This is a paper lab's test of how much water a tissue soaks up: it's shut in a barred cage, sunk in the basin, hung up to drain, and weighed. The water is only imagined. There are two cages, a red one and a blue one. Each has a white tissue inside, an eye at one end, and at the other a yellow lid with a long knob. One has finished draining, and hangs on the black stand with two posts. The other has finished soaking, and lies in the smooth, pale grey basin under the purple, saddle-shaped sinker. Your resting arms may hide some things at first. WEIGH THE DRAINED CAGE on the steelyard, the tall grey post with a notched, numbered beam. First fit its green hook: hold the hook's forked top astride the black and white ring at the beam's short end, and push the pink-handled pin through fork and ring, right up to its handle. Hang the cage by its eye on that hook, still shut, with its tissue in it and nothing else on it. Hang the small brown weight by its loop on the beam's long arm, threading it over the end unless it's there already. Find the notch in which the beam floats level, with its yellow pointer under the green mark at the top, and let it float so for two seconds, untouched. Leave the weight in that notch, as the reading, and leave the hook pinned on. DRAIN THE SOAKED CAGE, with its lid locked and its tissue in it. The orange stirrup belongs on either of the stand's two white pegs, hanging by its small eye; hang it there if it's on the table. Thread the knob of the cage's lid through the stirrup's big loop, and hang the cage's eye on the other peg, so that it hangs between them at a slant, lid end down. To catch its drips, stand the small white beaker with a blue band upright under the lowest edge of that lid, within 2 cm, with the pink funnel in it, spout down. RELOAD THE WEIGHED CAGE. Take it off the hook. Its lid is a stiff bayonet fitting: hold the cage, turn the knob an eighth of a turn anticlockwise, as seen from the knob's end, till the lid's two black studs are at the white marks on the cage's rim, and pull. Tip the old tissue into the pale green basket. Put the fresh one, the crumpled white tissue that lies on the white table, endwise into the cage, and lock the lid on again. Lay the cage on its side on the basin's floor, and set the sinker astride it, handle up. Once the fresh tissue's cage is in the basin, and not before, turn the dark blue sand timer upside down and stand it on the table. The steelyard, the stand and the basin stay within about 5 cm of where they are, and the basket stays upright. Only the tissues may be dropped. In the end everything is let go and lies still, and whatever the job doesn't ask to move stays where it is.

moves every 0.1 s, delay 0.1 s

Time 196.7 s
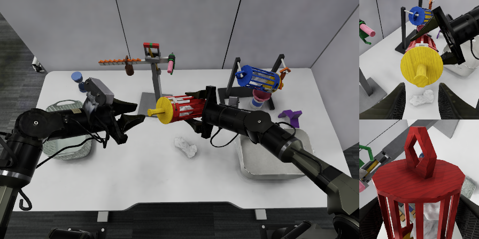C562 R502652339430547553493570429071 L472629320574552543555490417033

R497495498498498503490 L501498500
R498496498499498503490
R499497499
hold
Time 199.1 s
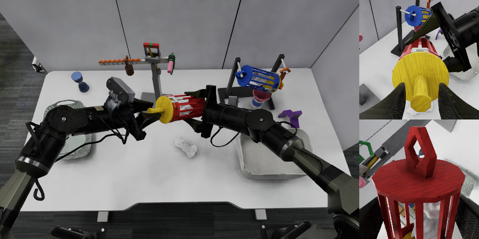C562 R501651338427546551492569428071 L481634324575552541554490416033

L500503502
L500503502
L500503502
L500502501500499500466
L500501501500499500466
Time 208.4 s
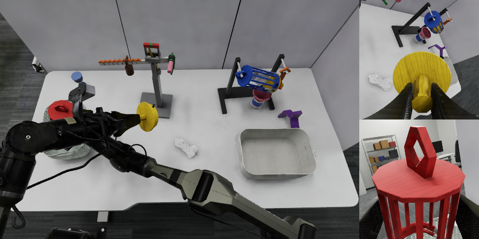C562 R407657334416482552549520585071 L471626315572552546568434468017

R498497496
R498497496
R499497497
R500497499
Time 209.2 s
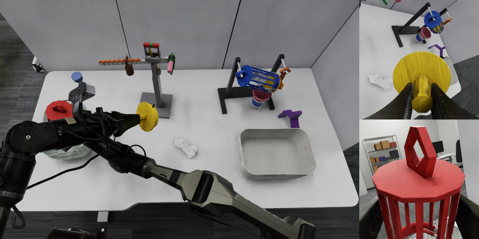C562 R407656332416482551548520585071 L471626315572552546568434468017

R500504501
R500503500
R500503500
R500503500
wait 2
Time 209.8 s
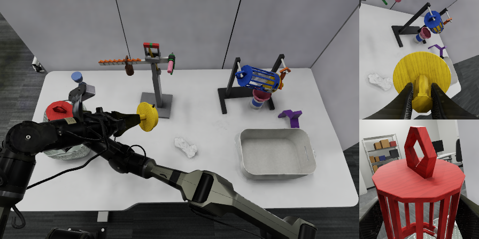C562 R407657332416483551548520585071 L471626315572552546568434468017

hold
R504500506495500505490
R508500511489499510490
R511500516484499514490
R513500519482499515490
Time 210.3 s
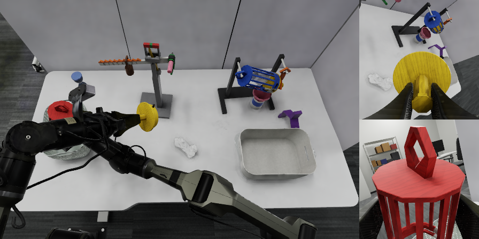C562 R408657333417481552545533583071 L471626315572552546568434468017

R516496522482499515490
R517495522481498516490
R517492521482496516490
R517489519483494516490
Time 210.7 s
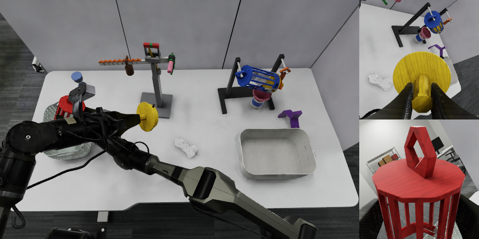C562 R413657340420480556535561571071 L471626315572552546568434468017

R517488518483493516490
R517487517484492516490
R518488516484492516490
R519489515484492516490
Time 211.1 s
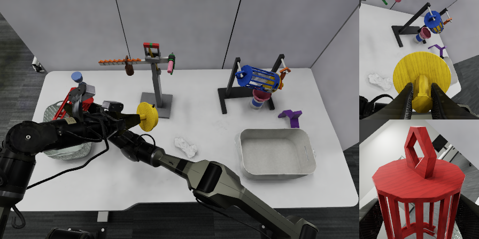C562 R418655346419477555517579558071 L471626315572552546568434468017

R523490514483494516490
R526490513483495516490
R532490511483498517490
R535491509484500517490
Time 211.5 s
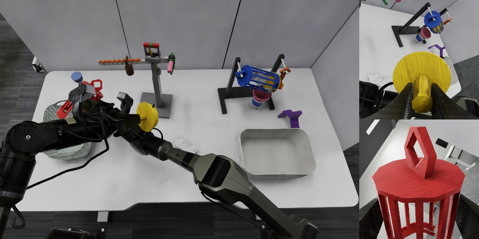C562 R427653349421475557500591540071 L471626315572552546568434468017

R541492507484503517490
R545494505483505518490
R533494505489505513490
R534495505489505512490
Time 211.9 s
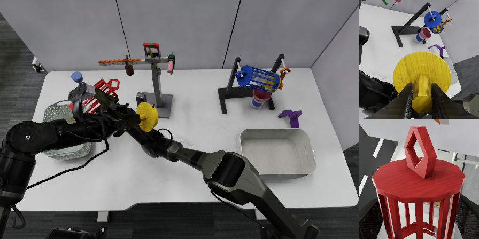C562 R438652350429473565486596524071 L471626315572552546568434468017

R538496503488506512490
R532497503490505510490
R535497504489506511490
R539497503487507513490
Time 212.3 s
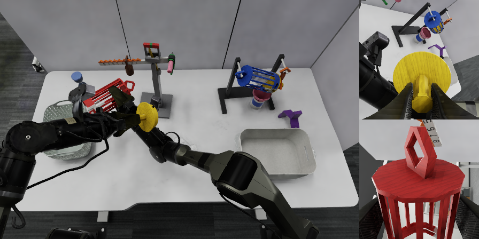C562 R448651350434474571478596515071 L471626315572552546568434468017

R532498502489506510490
R535498502489506511490
R538498501487506512490
R530499501490505510490
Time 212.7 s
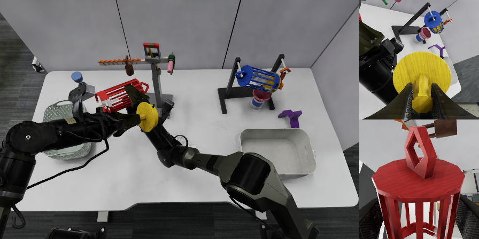C562 R461650350444478580466594501071 L471626315572552546568434468017

R533499501489506511490
R538500501487506513490
R531500501489505510490
R534500502488506511490 L500513499497502505490
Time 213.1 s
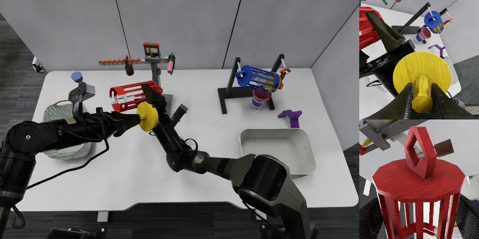C562 R470650350450482585456589493071 L471626315572552546568434468017

R539500502487507512490 L500527498495503510490
R532501502489505510490 L500526498495503510490
R532502502488505510490 L499532498493503512490
R535504502487506510490 L499538499492503514490
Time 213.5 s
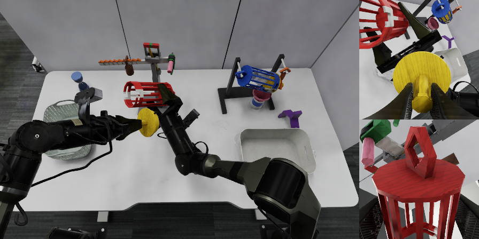C562 R481648349458488590443581485071 L471635313567563539574442467017

R531505502488505509490 L499535499492502512490
R533506502487505509490 L499538499492502514490
R536507502485505510490 L499540499492503515490
R531506501487504509490 L499535499493502513490
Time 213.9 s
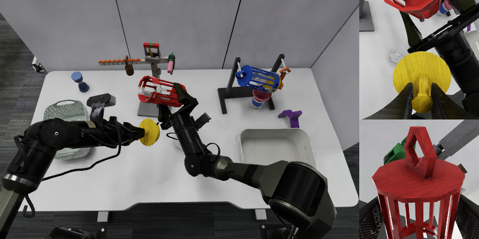C562 R491648349464494593434572479071 L471645313559575532580450468017

R533507501486505510490 L498537499493502514490
R535507501485505511490 L498540499492503515490
R530507501487504509490 L498534499493502513490
R532507501486505510490 L498537499493503514490
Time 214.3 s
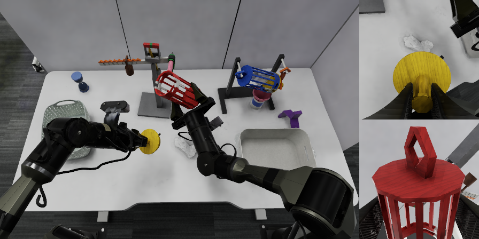C562 R502648349470503595425561474071 L471658312547585522586461467017

R535508500485505510490 L498539498493503515490
R530508500486504509490 L498534499494502513490
R531508500486504510490 L498536499493502514490
R534508499485504511490 L498539499493503516490
